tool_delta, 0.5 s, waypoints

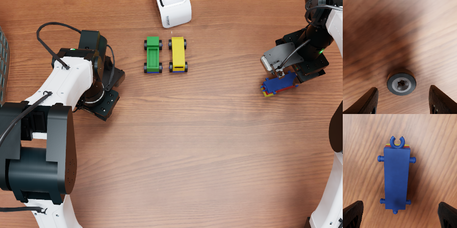R 302 824 406, -10 99 -5, -40 0 91, 70. L -163 887 321, 0 100 -2, 90 -1 -44, 44. Camera 916, 2 94 33, 100 -2 0

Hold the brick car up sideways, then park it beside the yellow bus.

R500495508502505502502 L500500500500500500501
